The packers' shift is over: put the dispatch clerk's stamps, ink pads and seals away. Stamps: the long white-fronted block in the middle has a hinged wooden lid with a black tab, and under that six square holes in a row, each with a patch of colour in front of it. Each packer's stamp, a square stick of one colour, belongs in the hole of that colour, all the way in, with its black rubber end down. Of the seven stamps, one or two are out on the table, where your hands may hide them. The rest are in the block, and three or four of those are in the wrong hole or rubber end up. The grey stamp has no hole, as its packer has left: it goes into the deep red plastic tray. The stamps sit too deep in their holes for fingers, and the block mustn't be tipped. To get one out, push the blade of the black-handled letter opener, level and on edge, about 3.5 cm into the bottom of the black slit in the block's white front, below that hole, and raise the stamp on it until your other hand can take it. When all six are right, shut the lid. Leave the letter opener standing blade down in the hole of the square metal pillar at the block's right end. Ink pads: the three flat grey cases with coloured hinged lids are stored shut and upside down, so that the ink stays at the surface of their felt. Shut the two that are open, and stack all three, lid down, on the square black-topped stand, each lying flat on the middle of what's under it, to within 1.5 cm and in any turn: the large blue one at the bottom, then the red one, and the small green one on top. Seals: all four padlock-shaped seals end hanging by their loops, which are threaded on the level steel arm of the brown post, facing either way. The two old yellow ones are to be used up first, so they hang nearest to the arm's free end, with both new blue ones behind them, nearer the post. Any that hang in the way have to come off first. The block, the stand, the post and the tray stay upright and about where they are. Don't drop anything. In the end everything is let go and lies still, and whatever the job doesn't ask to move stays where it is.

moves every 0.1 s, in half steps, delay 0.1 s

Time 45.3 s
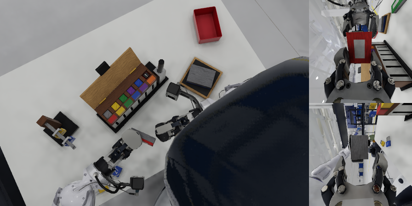C579 R505711272407498462499600498079e623657301 L495710275569499572500600501057e452659168

R482498495e495514489
R483500496e496514488
R487500494
R488502492
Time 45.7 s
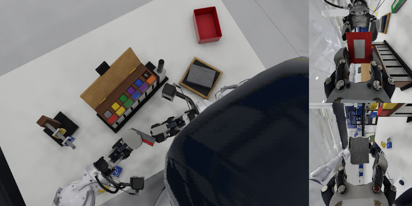C579 R502711271407498462499600498079e621659299 L495710275569500572500600501057e452659168

R488500496
R493500500500500500460
R497500501500500500460
R499500502500502500460
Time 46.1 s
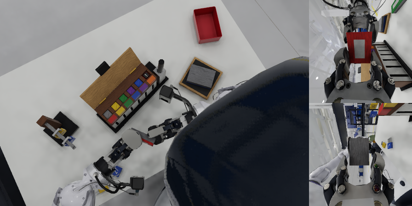C579 R500711270407498462499600498062e620660299 L495710275569500572500600501057e452659168

R499500502500502500460
R499500502500500500460
R499500502500500500460
hold
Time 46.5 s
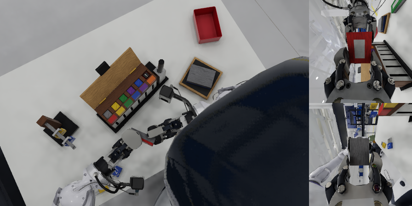C579 R500711270407498463499600498057e620660299 L495710275569500572500600501057e452659168

hold
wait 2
L500500500500500500518
L500500500500500500518
L500500500500500500516
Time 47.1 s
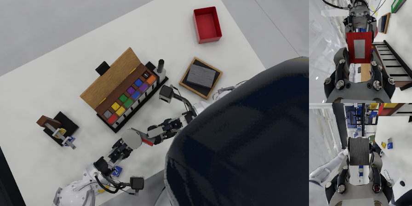C579 R500711271407498463499600498057e620660299 L495710275569499572500600501063e452659168

L497502501500500500507
hold
L497504501
hold
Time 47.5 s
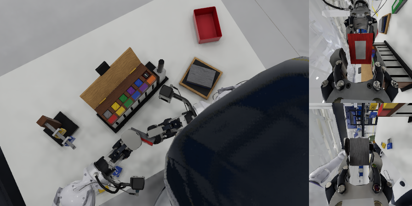C579 R500711271407499463499600498057e620660299 L495710275570499572500600501074e452659168

hold
R504498501 L490500490
R506498502 L479500481
R521510522515500493490 L470502472
R538520541529500486490 L469504471
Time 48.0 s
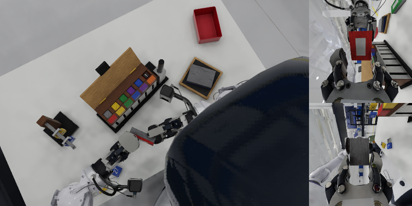C579 R501711271407500462500600500057e621659299 L493709272570499572500600502074e452659167

R545522555535502485490 L488502475488500489510
R544520552535502485490 L509502480478498475510
R545520551535502485490 L522500479476500471508e508502481
R545520551535502485490 L524504475476502471500
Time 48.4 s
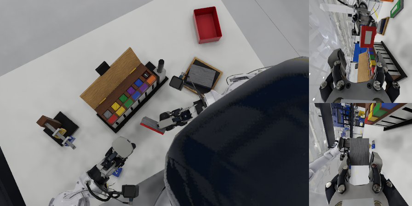C579 R510716282408520466511596525057e629652303 L492710268569498572512599491082e451657164

R544520552535502485490e539472500 L518498481476498471500
R544520552535500485490e538476497 L520500482475498473500
R544520552535502485490 L522500479476500471500
R544522550535502485490 L522500479476502471500
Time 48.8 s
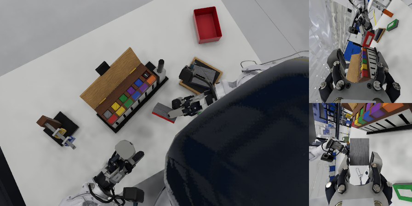C579 R520722294412541475524582551057e637645304 L496709264567496574535590473084e452657160

R544518550535502485490 L521502480475502473500
R545520551536502483490 L518500481476500471500
R544520550535500485490 L520500482476500471500
R544520550533500484490 L519502484476500471500
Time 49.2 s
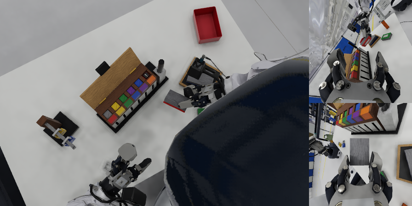C579 R529726305417555489532563571057e641640303 L500709261566495575553574458084e452656158

R545520551535502485490 L516500487476500471500
R544518550535502485490 L515502489475500473500
R545522548533500484490 L513500492476500471500
R542520548535500485490 L513500492476500471500
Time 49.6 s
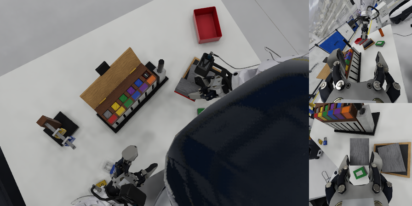C579 R538731316425566505539539584056e645637303 L503709260565495576567552447084e453656157

R544520550535502485490e515502489 L513500492476500471500
R543520547535502485490e512504489 L512500494476500471500
R544524542530502484490 L509502494477500474500
R538522533526500487490 L509500494479500478500
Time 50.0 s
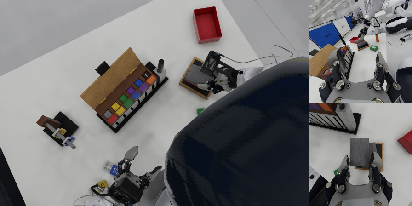C579 R547735326432570523543512590056e646637302 L505709259563495577575527440084e453656156

R530516530521500490490 L509500494485500483500e508502488
R517510514509500494490 L509500494483500479500e508504488
R508504503 L508500498478498472500
L510498500476500471500
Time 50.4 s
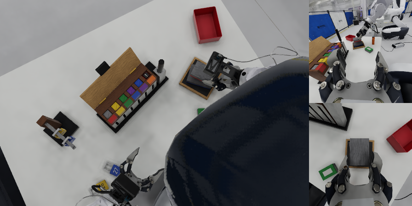C579 R551736330436571529543502590056e646637302 L506709258562496578578509438084e454657155

L510498500476500471500
L509498501478500472500
L509498501478500472500
L508498503476500471500
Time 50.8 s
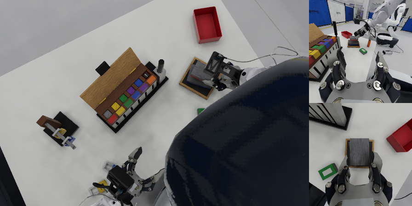C579 R551737330436571529543501590056e647637302 L507709259561497579577481440084e454657154

L507498505476500471500
L505500506476500471500
L504498508476500471500
L503498509478500472500
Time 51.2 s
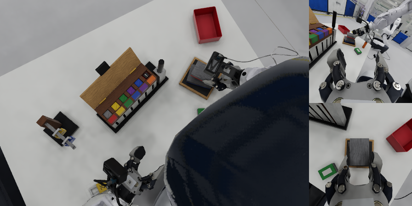C579 R551736330436571530543501590056e647637302 L508709260560498580571454446084e454657154

L503498509478500472500
L505498511476500471500
L505496511476500471500
L505496511479500471500
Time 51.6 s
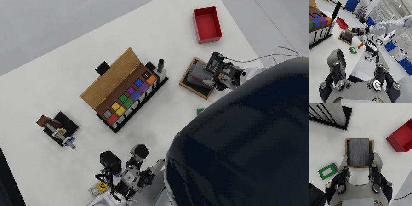C579 R551736330436571530543501590056e647637302 L507709263559501581559432458084e454657155

L505498511479500471500
L503500507487500484500
hold
hold
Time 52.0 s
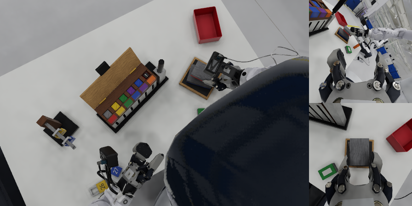C579 R551736330436571530543501590056e646637302 L508708265558501581548419466084e453657157

hold
R498516499
R497532498
R498530496
R499520497
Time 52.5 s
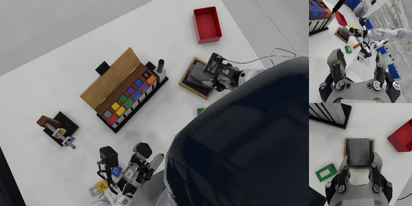C579 R551740330436571530543501590056e645639302 L508708265559501581548419467084e453657157

R498510499501500503517
R498504499499498502517
R499502497500498500514
hold
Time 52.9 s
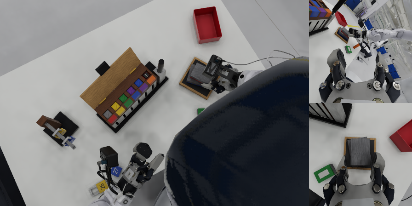C579 R551742329435570529543501590070e644640302 L508708265559501581548419467084e453657157

hold
hold
hold
R512476494
R524450487501498498500
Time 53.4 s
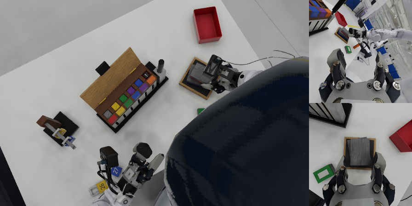C579 R551740329435570529542501591072e646639302 L508708265559501581548419466084e453657157

R518460481507484490495
R508482478511474484495
R499496477511470481500
R496500478512470482500
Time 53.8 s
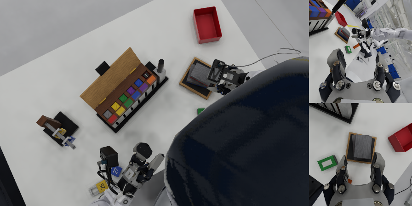C579 R554736325438575525530493595068e649634301 L508708265559501581548419466084e453657157

R495502479512472482500
R493504475512470482500
R491504477511470484500
R493504475511470484500
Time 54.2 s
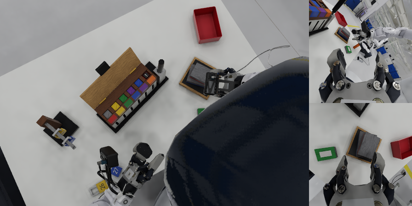C579 R554737321445581520507481598067e647634303 L508708265559501581548419466084e453657157

R493504475512470482500
R493504475512470482500e488510504
R491504477512470482500e488512504
R493506475510472482500
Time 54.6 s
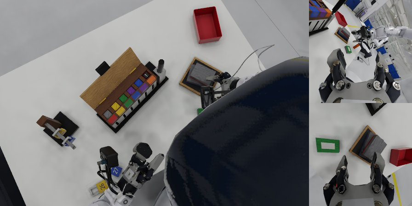C579 R553738317453587516482472594067e644634305 L508708265559501581548419466084e453657157

R492506473510470482500
R491504477512470482500
R493504475512470482500
R491504474512468482500
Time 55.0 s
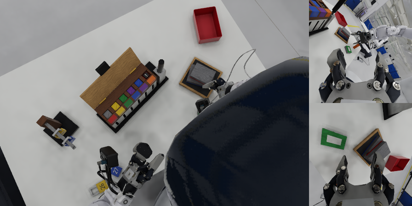C579 R553740312463592515458469585067e640636306 L508708265559501581548419466084e453657157

R493504475512470482500
R491504477512470482500
R493504475512470482500
R493504475511470484500
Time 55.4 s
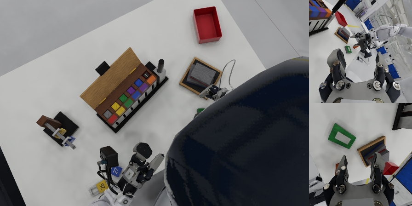C579 R552741307473595516436470571067e633638309 L508708265559501581548419466084e453657157

R491504474511468484500
R491504477512468482500
R493504475512470482500e464520502
R491506477512470482500e466522501
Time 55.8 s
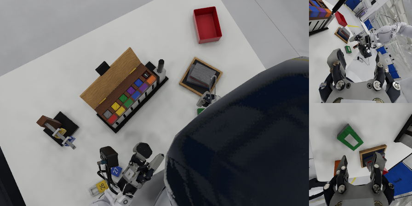C579 R551742303482596520418474552067e626640310 L508708265559501581548419466084e453657157

R494508474511470481500
R494508477512470482500
R493506478512470482500
R493506478512470482500
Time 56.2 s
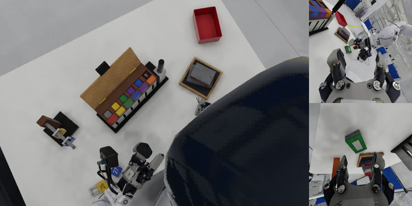C579 R550744298491596526406483530067e618644310 L508708265559501581548419466084e453657157

R493506478511472484500
R495504482509476487500
R495504487508482488500
R495504489508482488500
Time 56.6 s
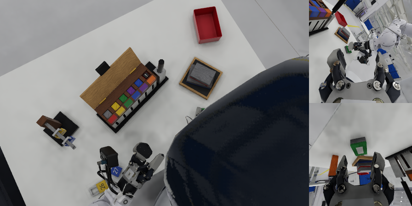C579 R549745293497595532401493511067e610646310 L508708265559501581548419466084e453657157

R495504487508480488500
R497504486508482488500
R497502491506488492500e455486505
R498500496502494497500e468482507
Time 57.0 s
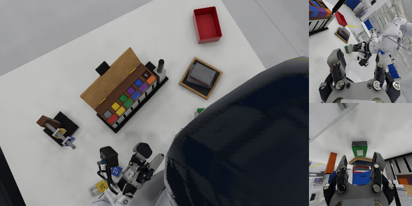C579 R549746290501593536400501499067e605647309 L508708265559501581548419466084e453657157

R493496507
R497498505
hold
hold
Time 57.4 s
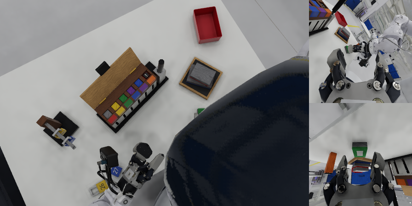C579 R549746290501593537400502497067e601646310 L508708265559501581548419466084e454657157

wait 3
R499516502 L515500520
R498532506 L529502539
R502540508 L537500552
R502538511e482504495 L536504554
R501522506500500500460e483496500 L537502555
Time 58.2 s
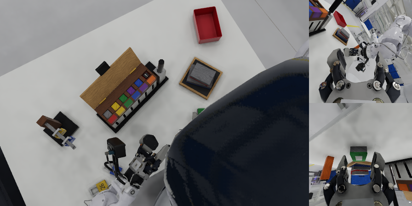C579 R548752292500593537400502497067e600647309 L513708272559501581548419466084e456661162

R499504504502498501460 L537502555
R497472498495500507460 L536504554
R498448492488504511460 L536504554
R496444488481508521460 L521502534
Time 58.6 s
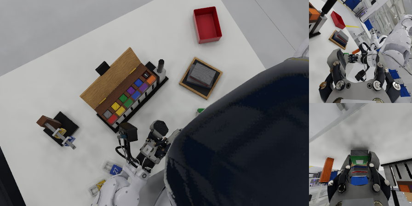C579 R548751292498594535400499497044e601645310 L521709283559501581548419466084e459667169

R496450485476510527460 L506500512
R501456484473510528490 L499504502
R500456486473510528490 L499504502
R501458488475510526490 L499504502
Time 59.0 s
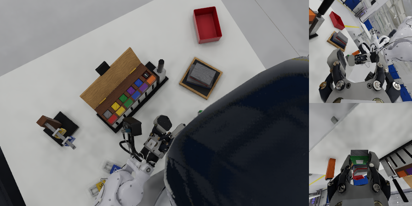C579 R547741288481597518402480505044e614637314 L523708286559501581547419466084e461669172

R500460490475510526490
R498462492476512527490
R497462493476512527490
R496466495475510526490
